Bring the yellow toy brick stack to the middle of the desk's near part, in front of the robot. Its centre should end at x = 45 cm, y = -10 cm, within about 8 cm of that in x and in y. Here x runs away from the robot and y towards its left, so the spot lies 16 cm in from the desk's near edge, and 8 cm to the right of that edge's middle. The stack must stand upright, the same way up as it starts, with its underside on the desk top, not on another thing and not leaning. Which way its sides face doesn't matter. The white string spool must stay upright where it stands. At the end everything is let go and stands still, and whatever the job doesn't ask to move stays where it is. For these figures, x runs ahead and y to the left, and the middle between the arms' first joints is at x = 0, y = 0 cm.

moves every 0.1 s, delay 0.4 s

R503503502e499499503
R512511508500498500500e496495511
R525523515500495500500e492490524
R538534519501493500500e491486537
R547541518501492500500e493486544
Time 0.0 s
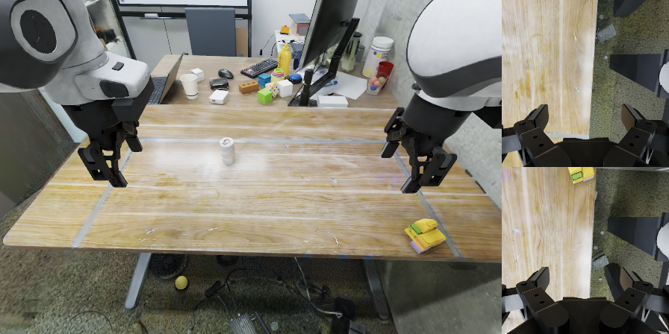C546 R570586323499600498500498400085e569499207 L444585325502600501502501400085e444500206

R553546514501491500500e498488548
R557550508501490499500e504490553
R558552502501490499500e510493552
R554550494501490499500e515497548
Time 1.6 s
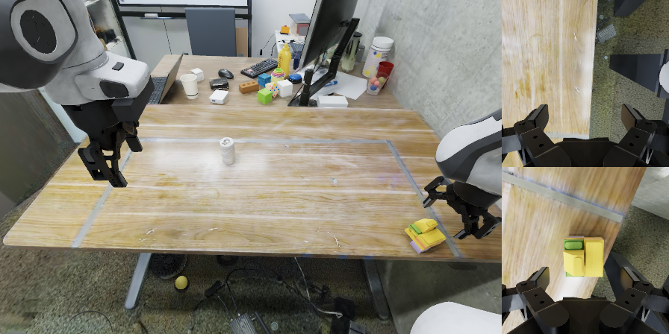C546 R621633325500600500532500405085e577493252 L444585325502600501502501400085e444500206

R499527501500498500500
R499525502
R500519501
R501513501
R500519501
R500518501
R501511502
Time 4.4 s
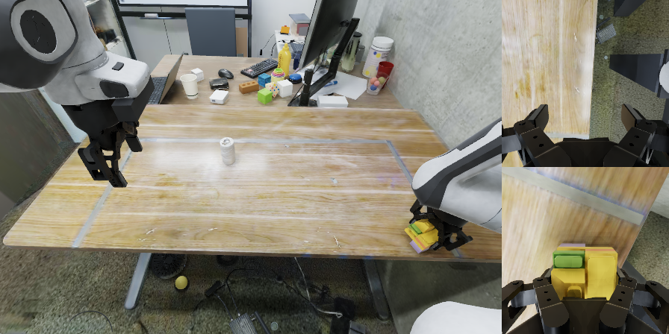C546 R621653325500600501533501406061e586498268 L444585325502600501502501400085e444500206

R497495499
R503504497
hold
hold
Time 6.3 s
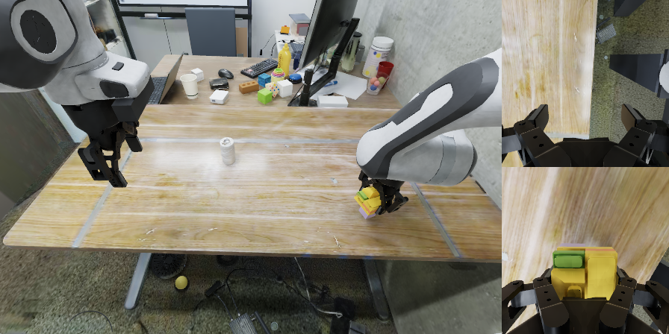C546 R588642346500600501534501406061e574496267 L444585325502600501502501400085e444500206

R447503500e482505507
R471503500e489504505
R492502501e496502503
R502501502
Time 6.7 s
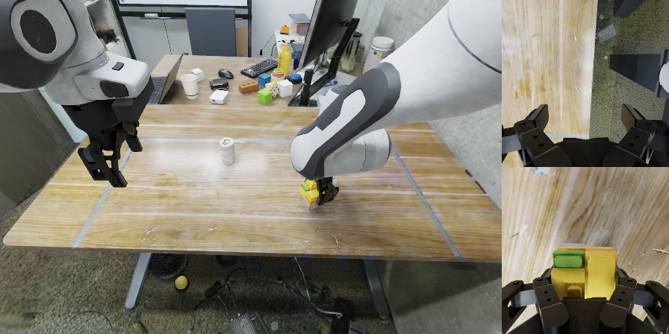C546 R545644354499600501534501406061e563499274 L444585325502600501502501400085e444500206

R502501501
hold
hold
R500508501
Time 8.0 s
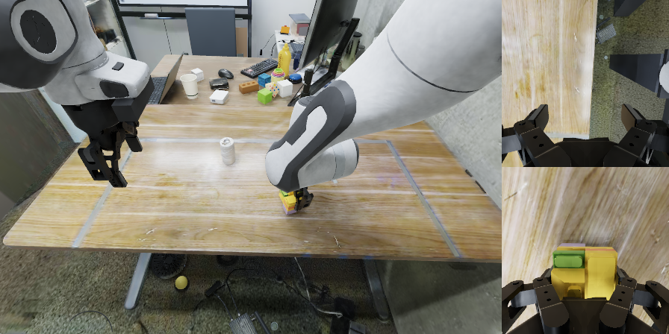C546 R534650354500600500533500406061e557503279 L444585325502600501502501400085e444500206

R499503502
hold
hold
hold
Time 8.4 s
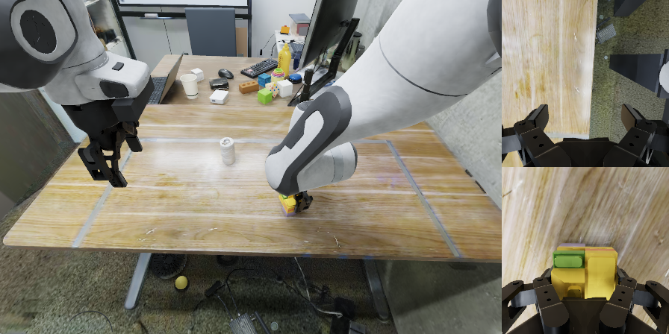C546 R534653353500600500533500406061e556504281 L444585325502600501502501400085e444500206

hold
R500501500500500500524
R500501500500500500524
R500500500500500500524
R500500500500500500518
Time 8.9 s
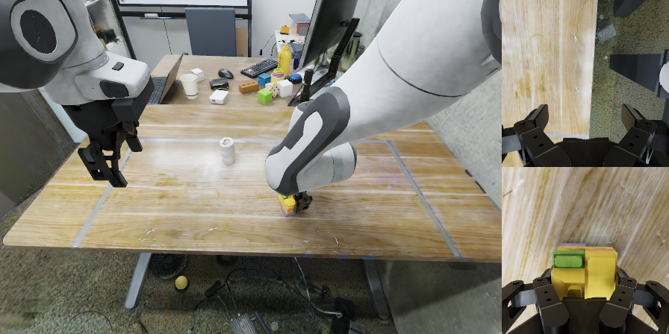C546 R534653354500600501533501406061e556504282 L444585325502600501502501400085e444500206

R500490500500500500508
R500482500
R501465499
R501456498
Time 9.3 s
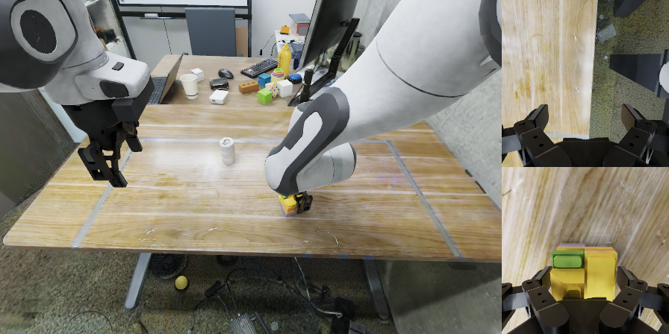C546 R534653354500600500534500406081e556504282 L444585325502600501502501400085e444500206

R501452497
R501454498
R501476498
R501494499
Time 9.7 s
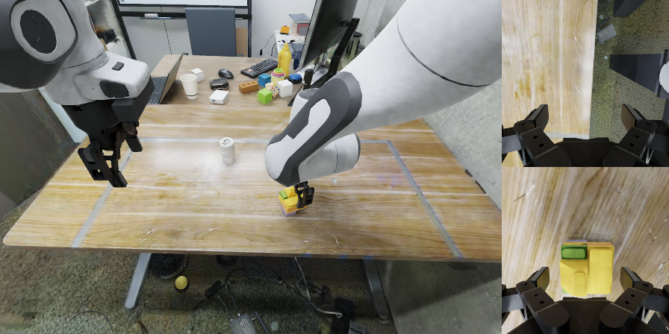C546 R533644354500600501534501406085e558501276 L444585325502600501502501400085e444500206

R501506499
R501502500
R501498500
hold
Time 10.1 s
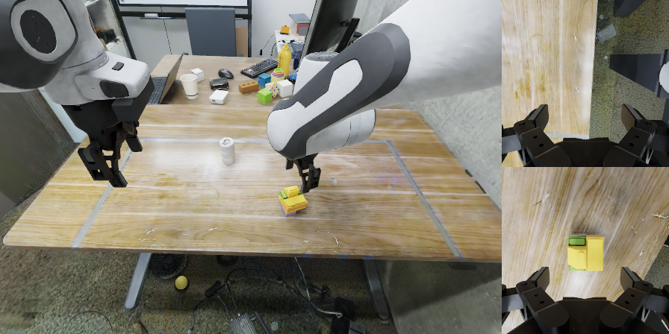C546 R533628354500600500534500406085e562495264 L444585325502600501502501400085e444500206

hold
hold
hold
hold
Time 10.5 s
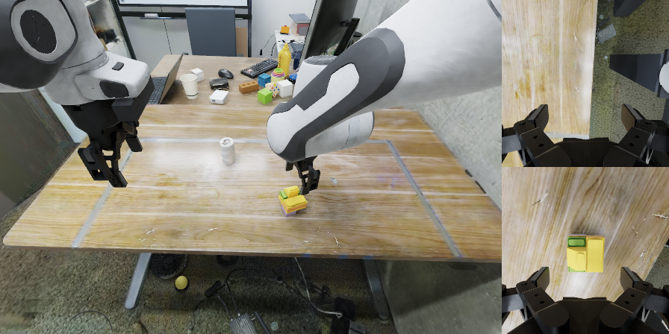C546 R533630354500600500534500406085e562496265 L444585325502600501502501400085e444500206

hold
hold
hold
hold
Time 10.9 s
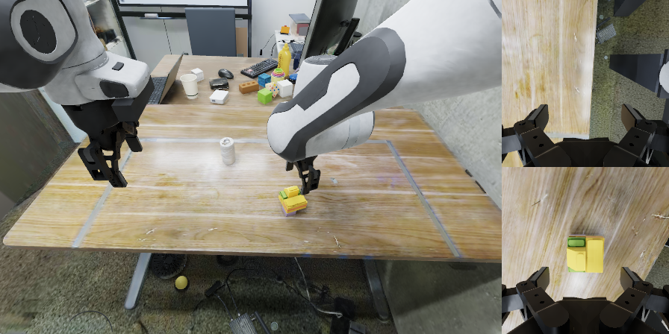C546 R534629354500600500534500406085e562496265 L444585325502600501502501400085e444500206

hold
hold
hold
hold
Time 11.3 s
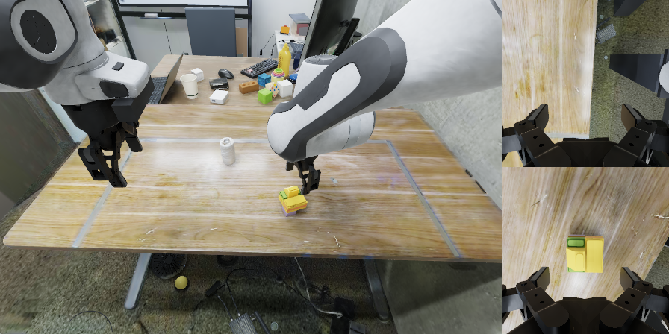C546 R534629354500600500534500406085e562496265 L444585325502600501502501400085e444500206

hold
hold
hold
hold
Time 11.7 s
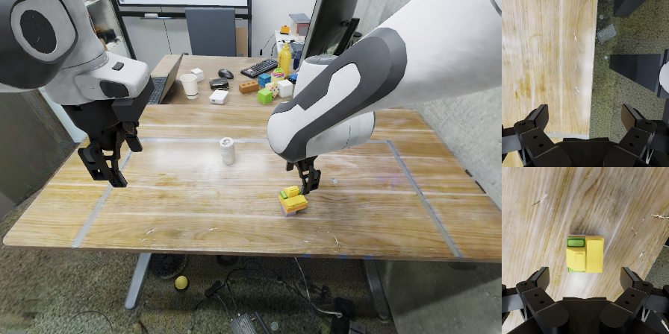C546 R534629354500600500534500406085e562496265 L444585325502600501502501400085e444500206

done
